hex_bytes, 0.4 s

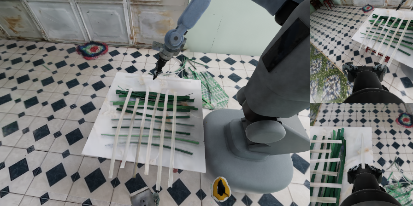R -5 682 714, -33 94 5, 13 0 99, 16. L -80 571 33, -36 87 33, 88 20 43, 103. Camera 722, 0 80 60, 100 0 0

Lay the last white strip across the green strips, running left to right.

80B8017F3800800800FFF800800800800800800000
